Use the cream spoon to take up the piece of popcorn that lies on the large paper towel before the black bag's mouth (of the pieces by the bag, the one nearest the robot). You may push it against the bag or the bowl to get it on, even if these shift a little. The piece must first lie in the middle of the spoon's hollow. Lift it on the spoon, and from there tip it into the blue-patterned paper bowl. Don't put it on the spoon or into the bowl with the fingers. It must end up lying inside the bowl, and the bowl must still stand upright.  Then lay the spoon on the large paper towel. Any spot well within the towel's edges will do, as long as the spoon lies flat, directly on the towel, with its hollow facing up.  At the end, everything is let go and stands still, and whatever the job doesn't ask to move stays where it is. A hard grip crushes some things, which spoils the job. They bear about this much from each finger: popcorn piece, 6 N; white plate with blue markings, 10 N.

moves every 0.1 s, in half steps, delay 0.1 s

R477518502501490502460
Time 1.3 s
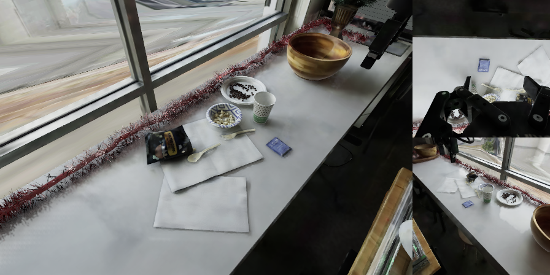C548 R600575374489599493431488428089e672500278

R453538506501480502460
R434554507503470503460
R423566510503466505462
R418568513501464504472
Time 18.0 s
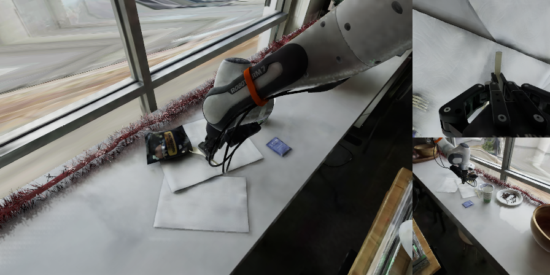C548 R504660367482597483431475432009e589525320

R522514525
R521514520
R517512513
R514510508
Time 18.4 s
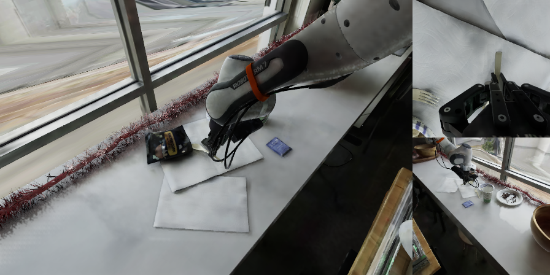C548 R506660371482597483432475431009e590525321

R510502501
R505494495500502494491
R501474488495512486491
R494454484491520481491
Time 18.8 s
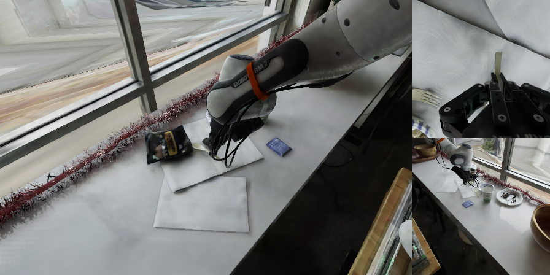C548 R507660370483597482431475432009e590524321

R484436483488530474491
R475424485486536469491
R470432490483540470491
R468444495481542472491
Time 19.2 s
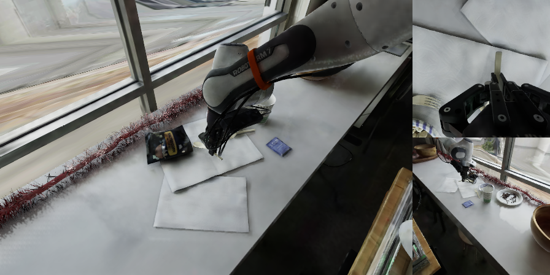C548 R505649366490596474420477445009e591523320

R468462504475544477491
R466476509472544482491
R462488517469544485491
R458494517468546487491
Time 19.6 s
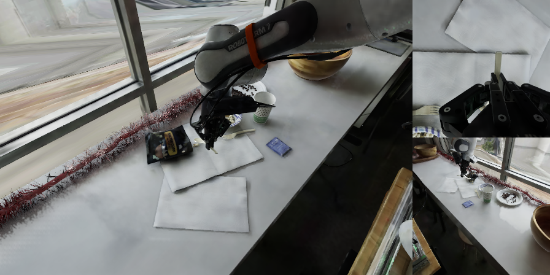C548 R503641365491592462409477465009e591524322

R453496518466546489491
R450496515466544489491
R450494517466544489491
R449494519466544489491
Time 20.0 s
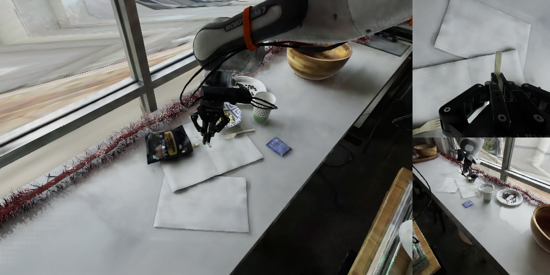C548 R499637366485585449404476488009e591528327

R450496522463544490491
R452496522463544490491
R454498525462544487491
R455498527462544487491
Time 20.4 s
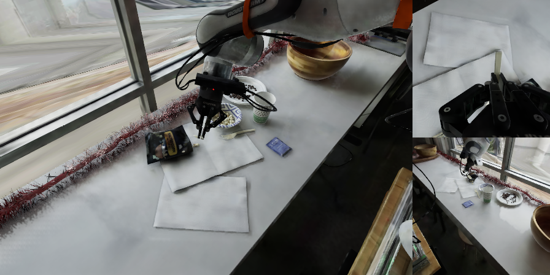C548 R495633369475575439403478513009e591532333

R457500530462544487491
R459502530462542487491
R463504529464540488491
R466506526466536489491
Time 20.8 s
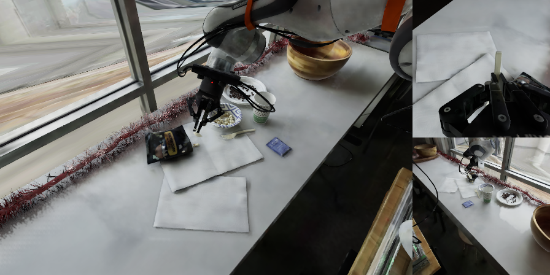C548 R492630373463565433408484535009e592536339

R469508523470530488491
R473512513478520490491
R475514514480518490491
R475514514480520490491
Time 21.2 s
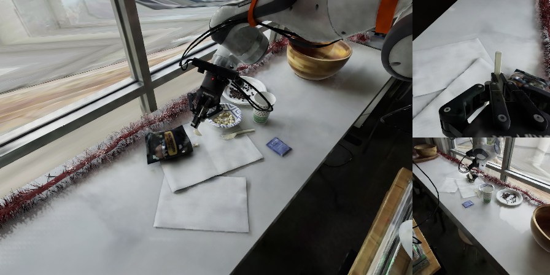C548 R490629376456558431413490547009e593538342

R475514516478522490491
R477514516478522490491
R480516513484516491491
R483518508488510491491
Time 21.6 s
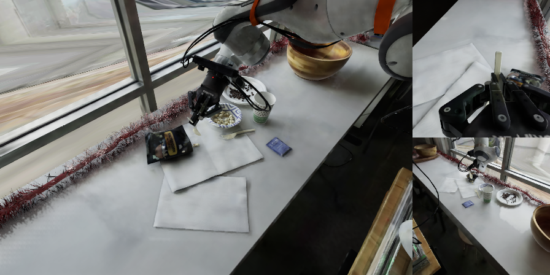C548 R489628379450553431417495556009e594539343

R485520502492506492491
R484520500492504492491
R484520500494504492491
R485520500494504492491
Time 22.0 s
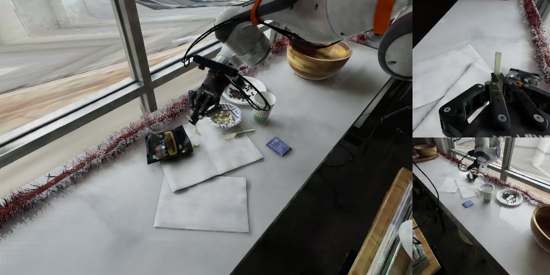C548 R489628379450552431418496557009e594540344

R487518501495502495491
R489514501
R491508502
R496502501
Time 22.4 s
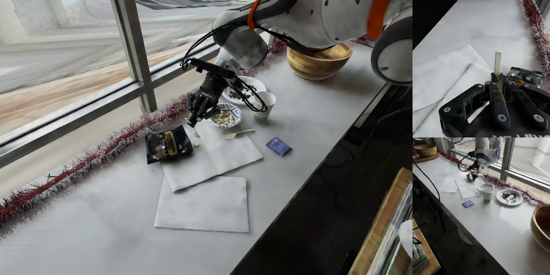C548 R487631379450551430419500558009e593542345

hold
R500494500
R502496499
R504498499
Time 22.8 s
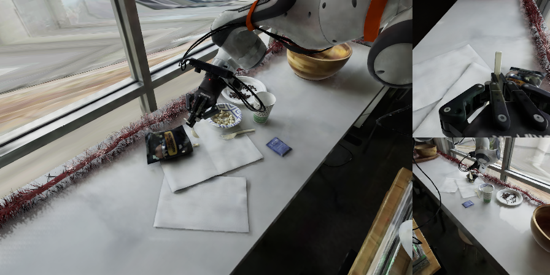C548 R486631379450551430418500558009e592543345

R504500499
R504500499
R504500499
R505500497
R505500497
R503500497
R503500497
R503498497
R503498497
R502498499
R502498499
R502496499
hold
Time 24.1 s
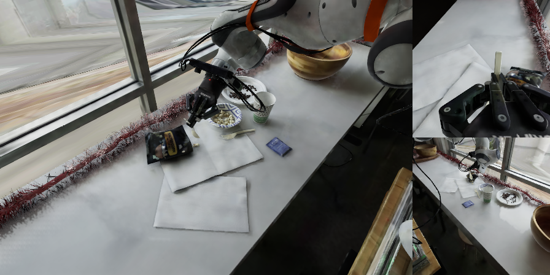C548 R487631379451552430418500558009e592543345

hold
hold
hold
hold
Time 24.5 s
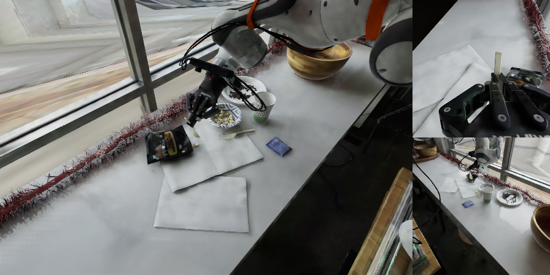C548 R487630379450552430418500558009e592542345

R499504502
R499504502
R505506495505488505491
R514510487509476513491
R522514481512466516491
R526518480514460518491
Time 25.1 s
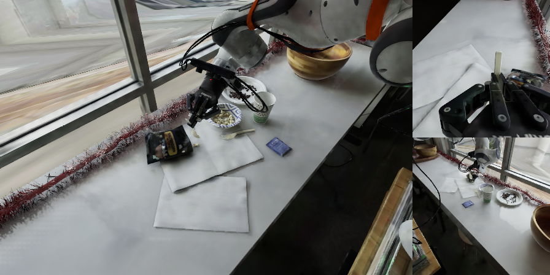C548 R489630377453551428415494552009e592542345

R526520482516456519491
R525522486515454521491
R524526490515454521491
R522530494515454521491
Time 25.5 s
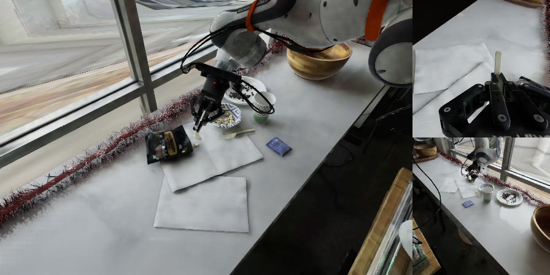C548 R493632373463553424407482533009e592543345

R522532496515454523491
R523532500515454523491
R522532502515454523491
R524530504515456523491
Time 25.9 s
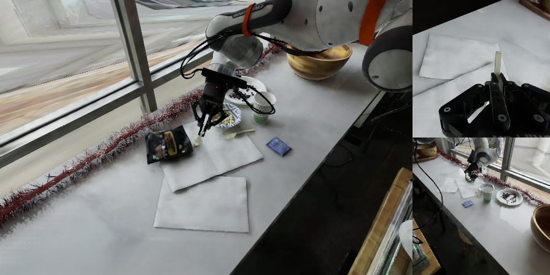C548 R498635371474556421405471511009e591546345

R514524508510468515491
R514522510508470515491
R514522510509470513491
R514524510509470513491
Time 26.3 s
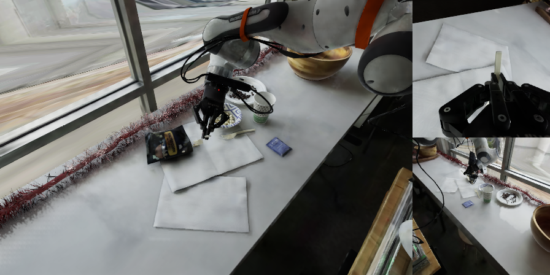C548 R500637370481558421407463495009e590548346

R513524512509470513491
R513524512507470512491
R513524512507470512491
R509524513508474510491
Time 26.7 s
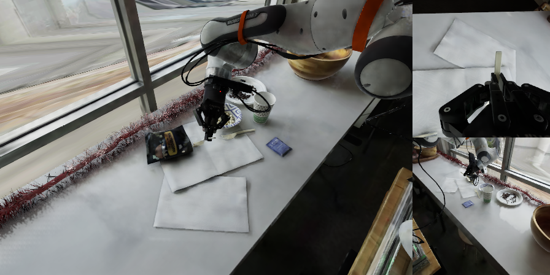C548 R503639370487561421411458482009e590550346

R505520514504482507491
R501514513503488505491
R499512512501492502491
R499510512501494502491
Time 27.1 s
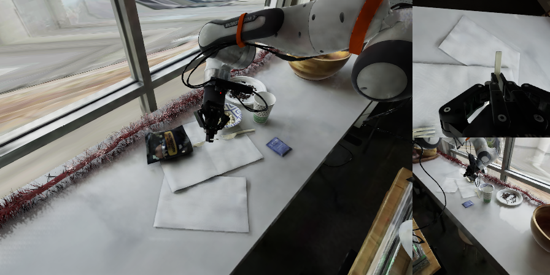C548 R503640370490562422414456476009e589551347

R499510510
R497506512
R494500513
R492494512
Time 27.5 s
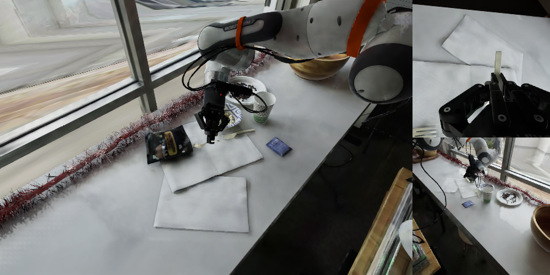C548 R504643370492562422414456475009e589553347

R493490509
R495492503
R496494499
R499498496
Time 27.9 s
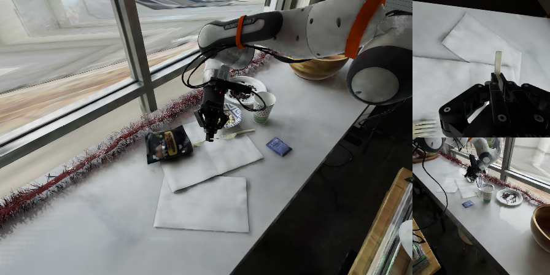C548 R503642372491562422415455474009e589555348

R501500496
R503502497
hold
R501514498
R499528498
R496534499
R494538500
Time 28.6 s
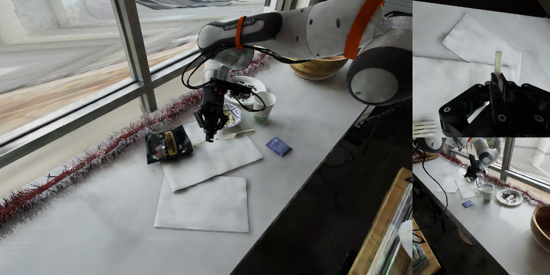C548 R504643371492561422414455474009e589556348

R489534503
R485528508
R482518512504504501491
R482512514504506501491
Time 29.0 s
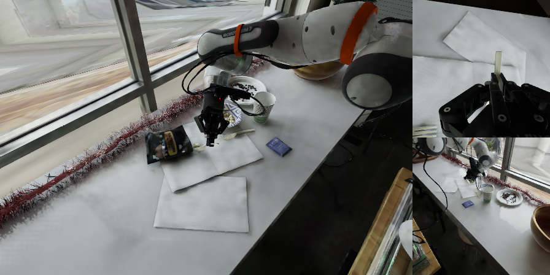C548 R504647371492561421414456474009e589558349

R481508517504508501491
R480504521504512501491
R477504523502516501491
R475502522501522498491
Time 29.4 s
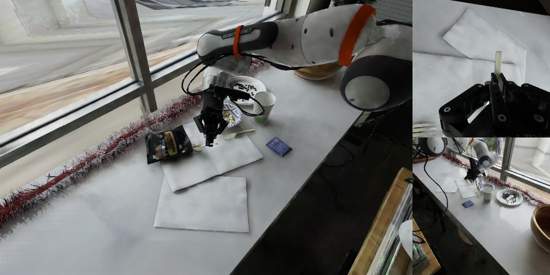C548 R503648372491562422414456475009e589559349

R470498517497530495491
R465496513496536493491
R462494508495544488491
R463490506494550486491
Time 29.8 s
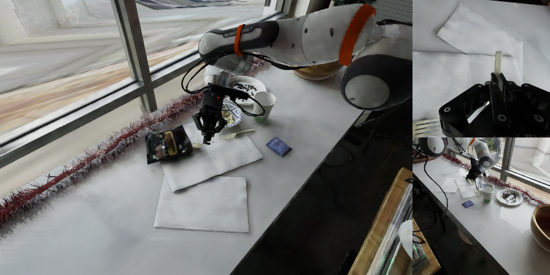C548 R500648374484562423410459485009e589558349

R463488506493554481491
R465488507491556479491
R467488507492558477491
R469488508490558476491
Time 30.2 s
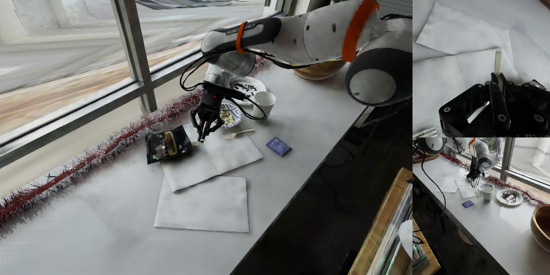C548 R494647376472561426406466508009e590555348

R473488509490556476491
R474490512488556476491
R477490516488556476491
R478490519485558477491
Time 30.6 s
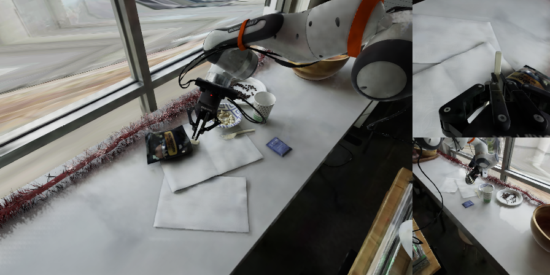C548 R489646378461560430408477532009e590551347

R481492524485556477491
R484492527484556477491
R488494530484554477491
R492494531485552479491
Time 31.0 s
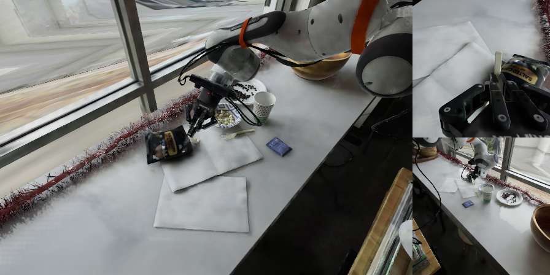C548 R485646382451560436417489554010e590549346

R496496524488542482491
R504496522492532485491
R509496519495526488491
R512496518496522491491
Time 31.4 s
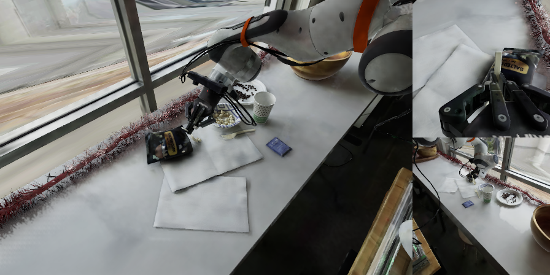C548 R484645385446560440424497565009e591548346

R514496518498520493491
R518496517499516496491
R519496515499516496491
R515496512499514496491
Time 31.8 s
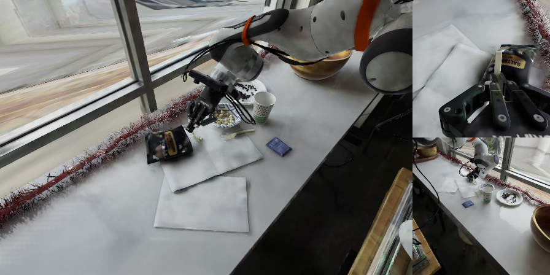C548 R485645387445560442427499568010e591547346

R512496509499512498491
R511496507499512498491
R509496507499512498491
R509496507499512498491
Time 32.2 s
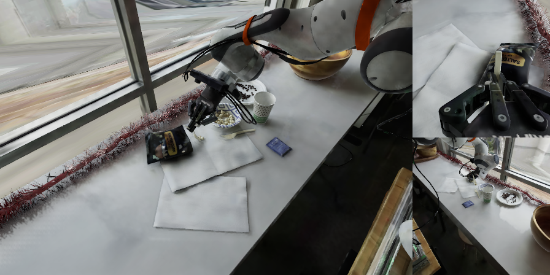C548 R486645388444560443428499569010e591546346

R509496505501508498491
R506496500501506498491
R503498497
R500500494
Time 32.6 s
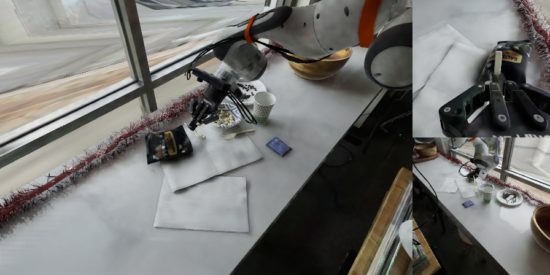C548 R487645389443560445431500572010e592544345

R499502496
hold
hold
hold
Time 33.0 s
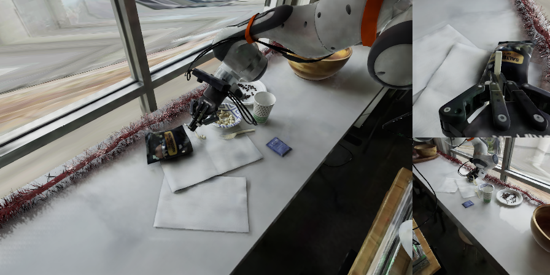C548 R487645388443561445431500572010e592543345

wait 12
R505500504500496500491
R512502508500492500491
R519502514500492500491
R528504518498490499490
R533504522500490500491
R535506524500492500490
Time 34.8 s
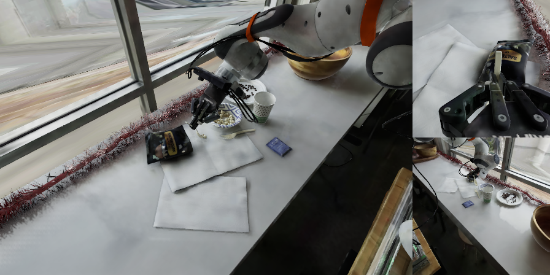C548 R489644391443560444430500572010e592544346

R535506524500492500491
R533506522501492498491
R533504522502492499491
R532504521502492499491
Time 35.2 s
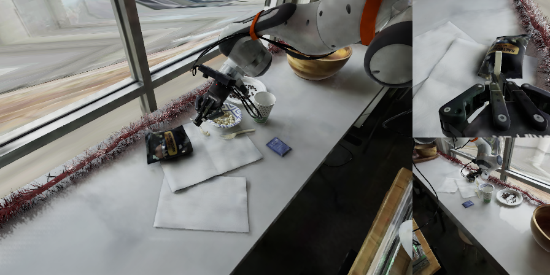C548 R492645395443560444430501572009e594545348

R532504521502492501491
R532504519502492501491
R532506519500492500491
R531506517500492500491
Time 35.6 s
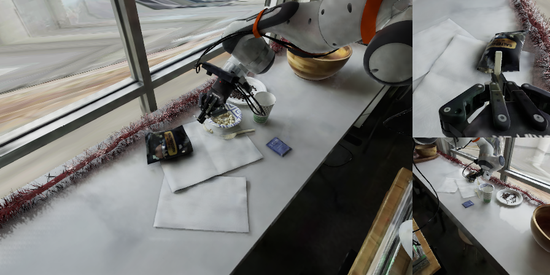C548 R495644398443560444431500572009e595545349

R526504511502490499491
R523504508502490499491
R516500502502492499491
R511496497502492501491
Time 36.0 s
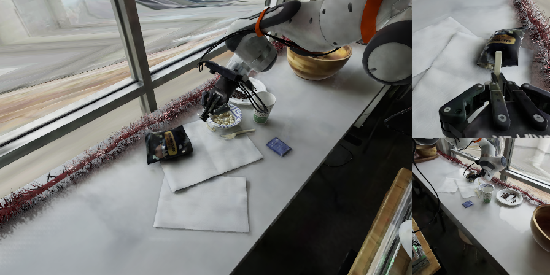C548 R497644400443560444430500572009e596546350

R500492485503492497491
R492488477506492493491
R492488475506492493491
R490490470507494491491
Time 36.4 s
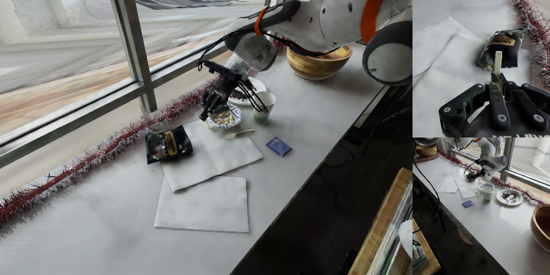C548 R496643399444561444429499570009e595546350

R490492475509496490491
R494494478509498488491
R497494481509500488491
R501496482508500488491
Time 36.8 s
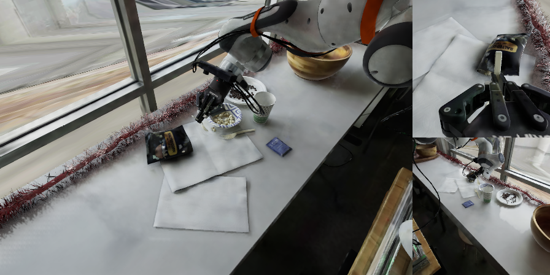C548 R492643396446563445428499569009e593545348

R503496480508500488491
R505496481508500488491
R507496481507500489491
R512496485507500491491
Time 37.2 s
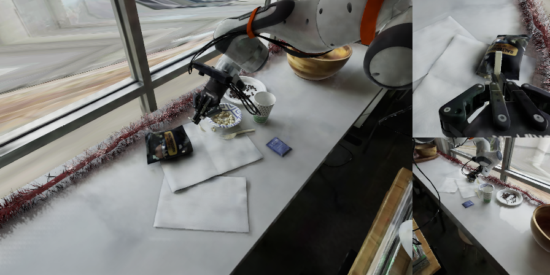C548 R490643394447566446428499569009e592544346

R516496488505500491491
R521498491504500493491
R521498493502502492491
R521498493502502492491
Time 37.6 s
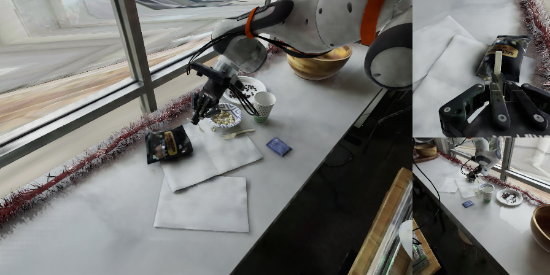C548 R489643394448566446428499569009e592544345

R519496493502500492491
R517494492504500495491
R510496492
R508498494
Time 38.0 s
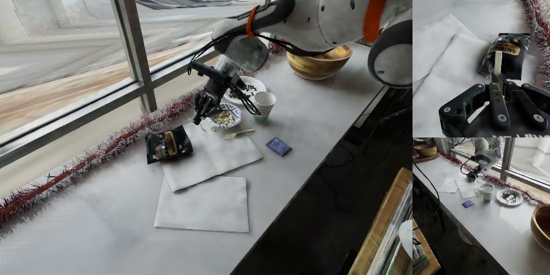C548 R491642393449568447428500569009e592542344

R505502495
R502504499
R499504502
R497502503
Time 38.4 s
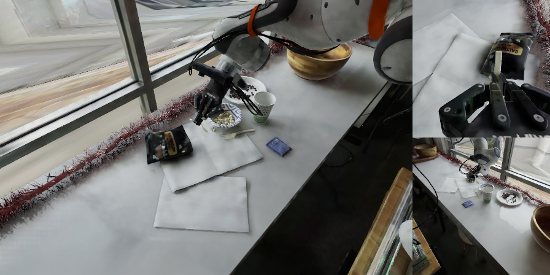C548 R492642392450569448428500569009e592540343

R497500503
R495500503
R495500503
R495500503
R495500503
R495500503
R495500503
R497502503
R497502503
R498504501
R498504501
R499504502
R499504502
R498514491509496490491
R499522481520490481491
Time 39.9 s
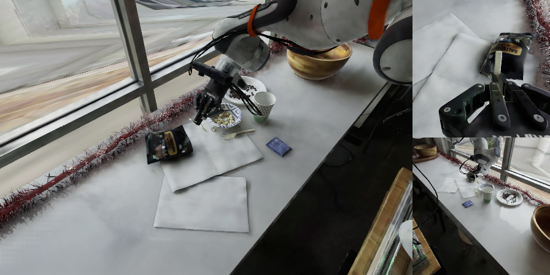C548 R492642392450569448428500569009e592540342

R497528472528488474491
R496530468531488471491
R499526473526494474491
R509522482520496479491
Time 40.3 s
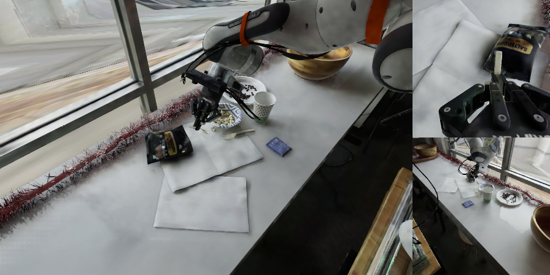C548 R490647388463581455422499563009e589540338

R518520497512502487491
R525520507505504491491
R525520509502506494491
R521520506502504494491
